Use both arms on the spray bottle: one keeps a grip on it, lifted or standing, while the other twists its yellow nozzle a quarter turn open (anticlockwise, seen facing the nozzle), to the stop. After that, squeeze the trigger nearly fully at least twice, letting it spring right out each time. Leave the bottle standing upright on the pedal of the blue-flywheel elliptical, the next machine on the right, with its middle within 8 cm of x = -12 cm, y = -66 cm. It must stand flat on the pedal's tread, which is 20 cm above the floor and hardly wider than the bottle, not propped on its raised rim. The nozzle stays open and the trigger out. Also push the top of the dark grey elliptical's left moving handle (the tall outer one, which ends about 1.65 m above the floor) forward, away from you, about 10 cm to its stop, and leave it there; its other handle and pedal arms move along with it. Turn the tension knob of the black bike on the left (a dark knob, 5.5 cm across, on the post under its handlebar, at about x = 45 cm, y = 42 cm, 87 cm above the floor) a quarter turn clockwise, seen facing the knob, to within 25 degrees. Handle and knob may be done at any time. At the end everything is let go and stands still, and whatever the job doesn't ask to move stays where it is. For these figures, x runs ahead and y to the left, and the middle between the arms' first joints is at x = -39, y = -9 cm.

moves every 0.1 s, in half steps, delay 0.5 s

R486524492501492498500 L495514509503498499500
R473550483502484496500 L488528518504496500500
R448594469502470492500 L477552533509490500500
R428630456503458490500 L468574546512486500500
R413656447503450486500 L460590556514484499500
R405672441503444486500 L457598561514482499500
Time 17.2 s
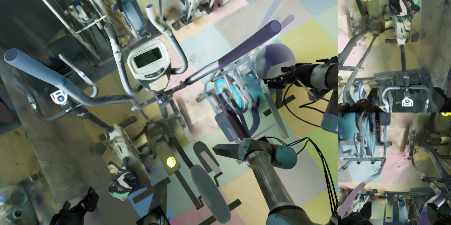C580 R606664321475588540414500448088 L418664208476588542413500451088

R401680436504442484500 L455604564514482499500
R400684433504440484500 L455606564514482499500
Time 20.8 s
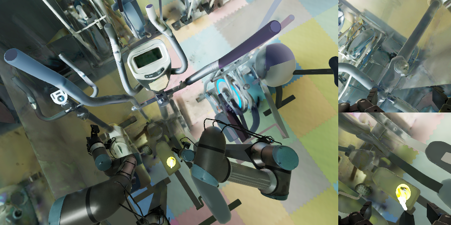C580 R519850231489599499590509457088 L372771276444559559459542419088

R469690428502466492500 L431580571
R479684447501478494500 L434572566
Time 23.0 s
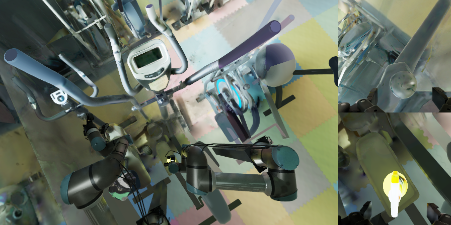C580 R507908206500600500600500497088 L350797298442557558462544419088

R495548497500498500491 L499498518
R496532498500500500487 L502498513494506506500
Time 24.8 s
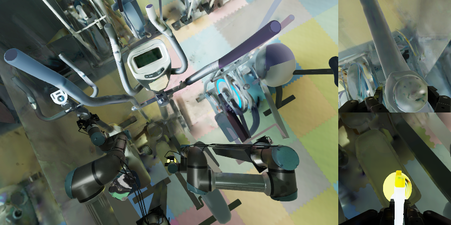C580 R506911205500600500600500498016 L346804305441556558419458459073

R496464503 L495496497485514515500
R496478503 L493488496492508507500
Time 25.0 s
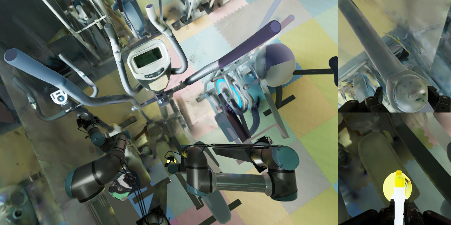C580 R506904205500600500600500498016 L346804305442556558422441478073

R496486500 L491482495496504503500
R496492500 L509464480
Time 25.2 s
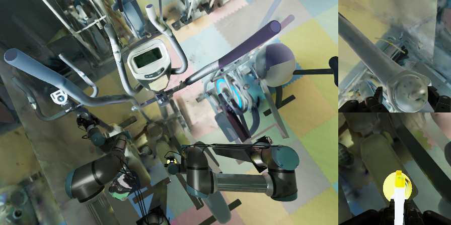C580 R506898205500600500600500498016 L346805304442556559427432493073

R496494500 L527448463
R497496501 L528454465
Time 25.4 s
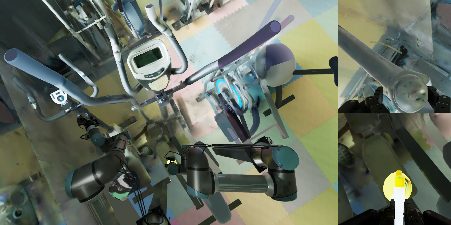C580 R506895205500600500600500498016 L346805304442556559431427502073

L523464474
L517476486
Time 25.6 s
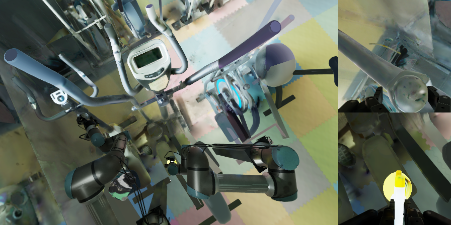C580 R506894205500600500600500498016 L346805304442557558433426505073

L508484493
L505490498
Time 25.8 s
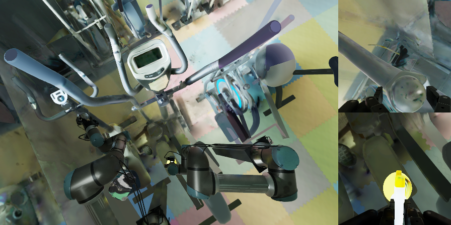C580 R506893205500600500600500498016 L346803303442557558433426505073

L502492501
L502494501
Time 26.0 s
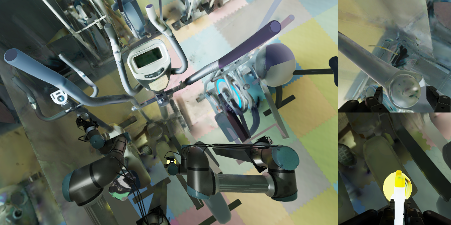C580 R505893205500600500600500498016 L347801300442557558433426506073

L501496503
hold
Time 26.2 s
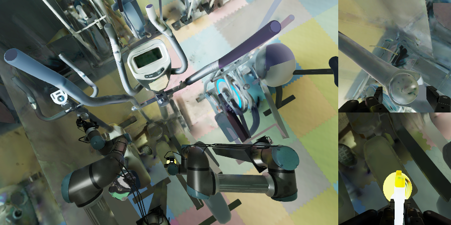C580 R505892205500600500600500498016 L349799299442557558433426506073

hold
hold
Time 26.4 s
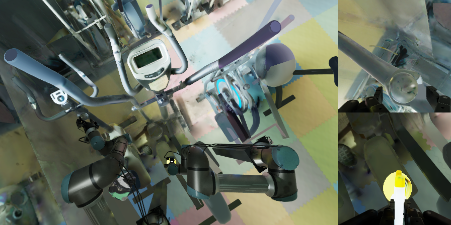C580 R505892205500600500600500498016 L349799299442557558433426506073

hold
R510486515501486498490 L516484484505496496515
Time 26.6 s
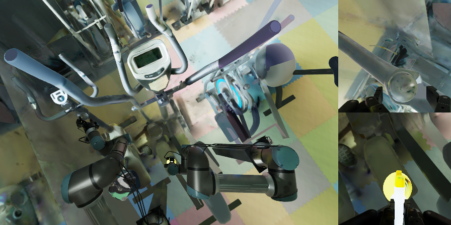C580 R505892205500600500600500498016 L349798299442557559433426505073

R519470531501474498490 L533468466509490491515
R535442561501450498490 L573444438518482480515
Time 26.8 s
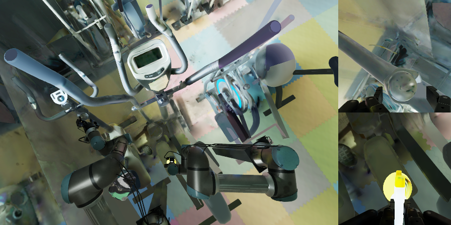C580 R505892205500600500600500498016 L349798299442557559433426505073

R545416584500432500490 L604426418526474473515
R553398602500418500490 L642428416531484465510
R562388612499408502490 L670434420536496460500
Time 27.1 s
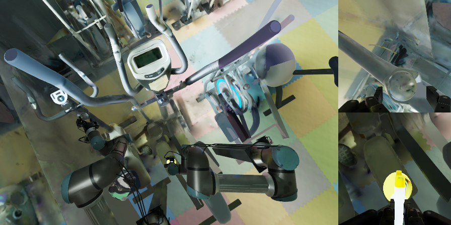C580 R505893205500600500600500498016 L349798299442557559433426505073

R565382618499404502490 L694456438537510459500
R567380619499402502490 L709476456537522459500
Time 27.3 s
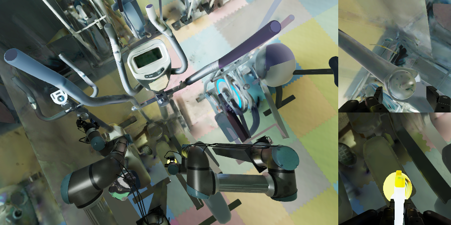C580 R507892207500600500600500503016 L351796298442557559432427503076

R569378620500400500490 L718492469537528459500
R569378620500400500490 L723502477536532460500
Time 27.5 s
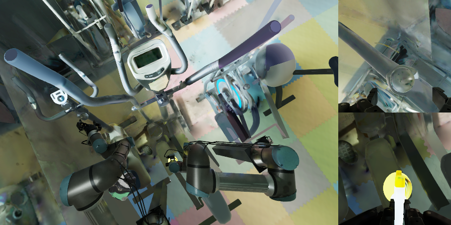C580 R509887211501600500599499516016 L357792293442557559428431496088

R569378620500400500490 L725506482536534460500
R569378620500400500490 L726512483536534460500
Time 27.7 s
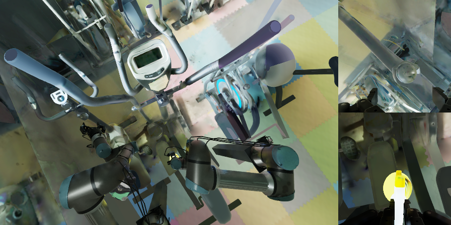C580 R513881218501600500594499534016 L366788288445557562423437489088

R569378620500400500490 L726514483536536460500
R570378621499400502490 L726516483536536460500
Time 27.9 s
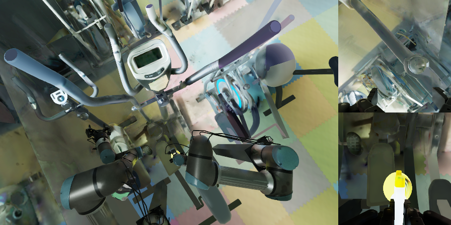C580 R517874225500600500585500553016 L379786286453556568417445488088

R570378621499400502490 L726518483536536460500
R570380621499400502490 L725520480536536460500
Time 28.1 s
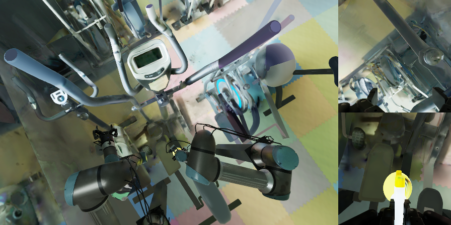C580 R521867232501600500572500569016 L392786285462554575412453489088

R570380621501400503490 L725522480536534460500
R570380621502400501490 L725524480536534460500
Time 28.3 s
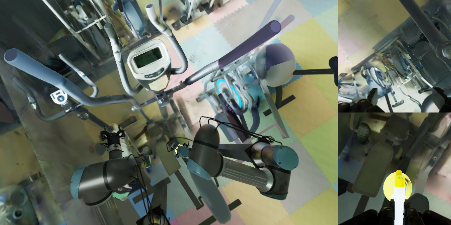C580 R525859240501600500556500583016 L405786284472550582408461492088

R571380619502400501490 L724526480536534460500
R571380619500400500490 L725528478536536460500
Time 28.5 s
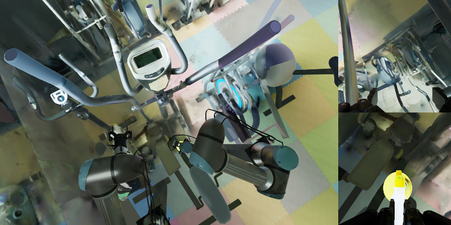C580 R529852247501600500537500593016 L419787283482545587405469497088

R571380619500400500490 L723532477532538467500
R571380619500400500490 L723534477527540472500
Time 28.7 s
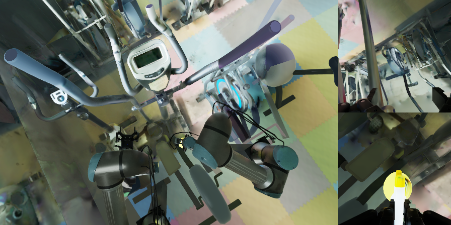C580 R533845255500600499517500599016 L433788283492539592403477502088

R568388613500406500490 L721536476522544480500
R563394605500412500490 L721540476518546485500
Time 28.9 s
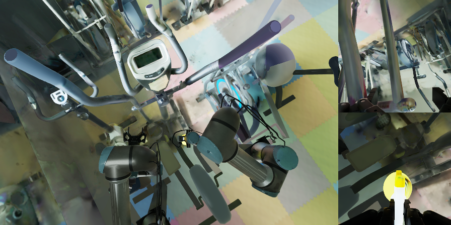C580 R537838262500600500496500600016 L446789282502532595401485507088

R553412586500428500490 L720542473516546488500
R544428570500442500490 L720544473514548492500
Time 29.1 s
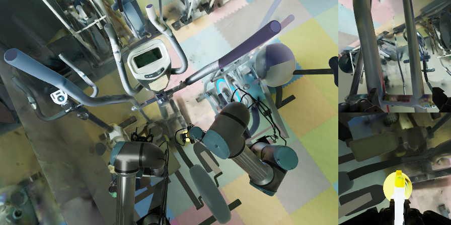C580 R541831269500600500475500597016 L460791281511525596401492513088

R529452546500460500490 L720548473513548493500
R519470529500476500490 L719550472513548493500
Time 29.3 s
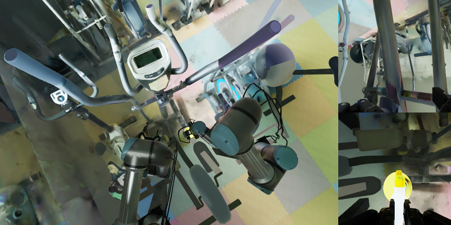C580 R546824277500600500455500589016 L474793280521517596402497521088

R510482515500486500490 L704548473513546493500
R505490507500494500490 L692546476510542494500
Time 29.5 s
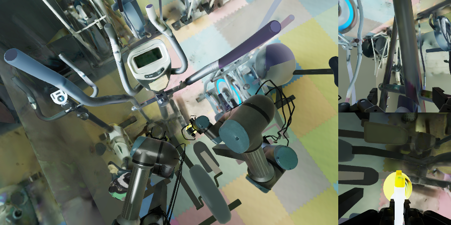C580 R549817283500600500439500579016 L487795279530513595405500530088

R503494504 L658540478509536496500
R502496501 L629534482506528497500
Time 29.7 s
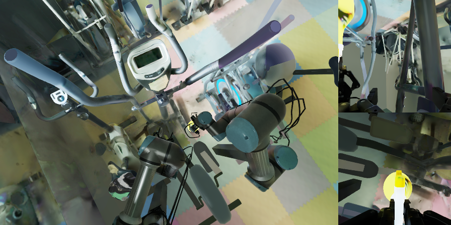C580 R552813288500600500429500571016 L500797278540509591408500540088

L586526486504520497500
L553518491503512499500
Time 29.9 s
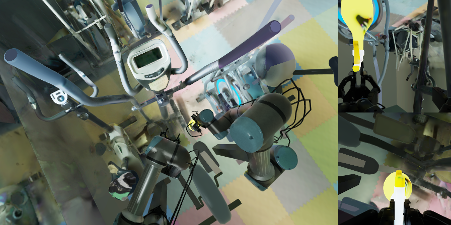C580 R553811290500600500425500566016 L514800276549506587413501549088

L529512493500506500500
L514508496
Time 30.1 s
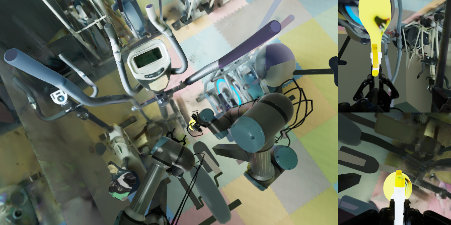C580 R554810290500600500424500565016 L525803275556503582417500556088

L506506497
L501504498
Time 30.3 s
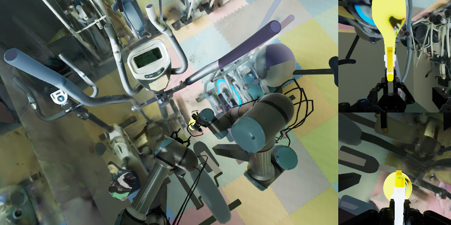C580 R554810291500600500424500565016 L534805274562501579421500562088

L499504497
hold
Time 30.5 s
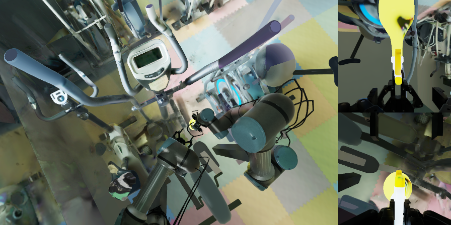C580 R554810291500600500424500565016 L538806273564500577423500564088

hold
hold
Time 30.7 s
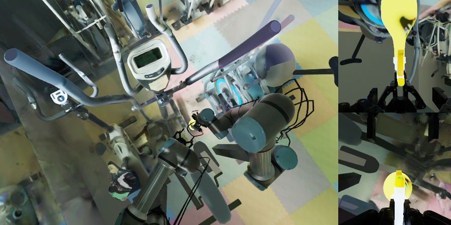C580 R554810291500600500424500565016 L539806273565500576424500565088

hold
hold
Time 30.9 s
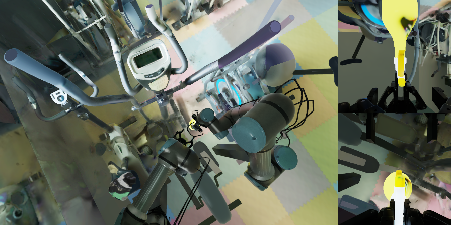C580 R554810291500600500424500565016 L539806273565500576424500565088

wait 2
L510498515500502500460
L524496527500502500460
L539496545500502500460
L550492558
L551492556500502500460
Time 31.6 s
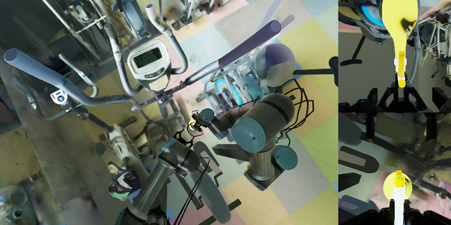C580 R554810291500600500424500565016 L539807273565501576424500565088

L547494551500502500474
L534494537500502500479
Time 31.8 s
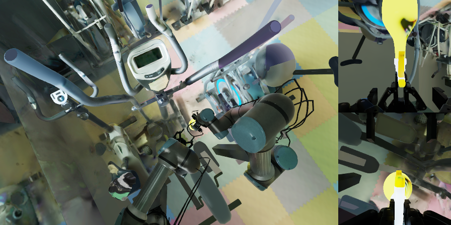C580 R554810290500600500424500565016 L539807273565501576424500565088

L521496523500502500483
L514496512500500500460
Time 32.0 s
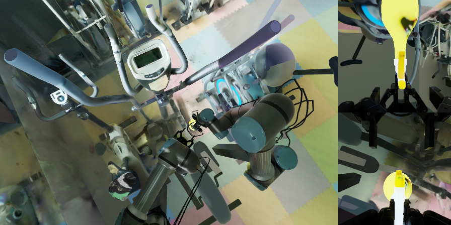C580 R554810290500600500424500565016 L541807275565501576424500565074

L508496507500500500460
L505496503500500500464
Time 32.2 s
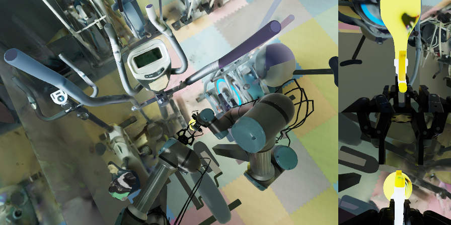C580 R554810290500600500424500565016 L544806279565501576424500565050

L504496502501500498470
L502496501488500484477
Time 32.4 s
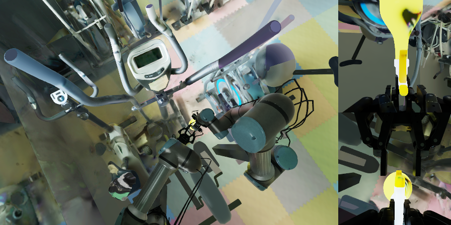C580 R554810290500600500424500565016 L546806281566501576424500566043

L502498501474500468486
L500498500448500437486
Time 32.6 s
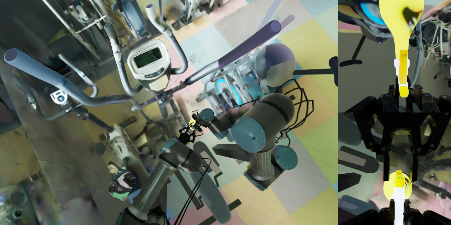C580 R554810291500600500424500565016 L547806282566501575425500566033

L500498500425500413486
L501498498404500388490
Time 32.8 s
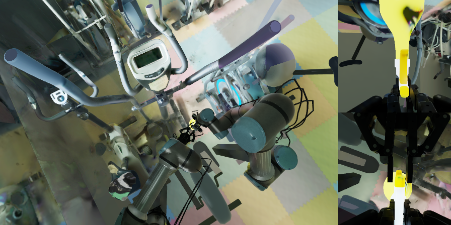C580 R554810291500600500424500565016 L547806282566501575424500566019

L499498497390500373490
L499500497387500369490
